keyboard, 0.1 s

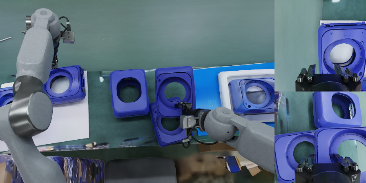R 164 914 215, -29 89 34, -5 -38 93, 47. L -378 906 436, -23 97 -3, 15 1 -99, 48. Camera 1045, 0 95 32, 100 0 0

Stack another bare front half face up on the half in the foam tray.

R> d14 w4 e3 j2 x44
